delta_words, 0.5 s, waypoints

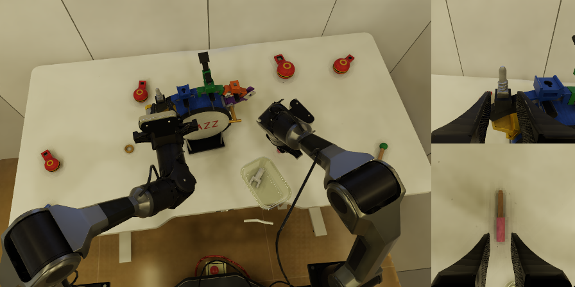R 188 807 387, 28 94 20, 58 0 -81, 24. L -131 642 399, -23 17 96, 97 0 23, 29. Camera 868, 0 90 43, 100 1 0

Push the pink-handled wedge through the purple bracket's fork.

R right 9 down 53 away 8 tipaway 1 close 2 L right 0 open 1
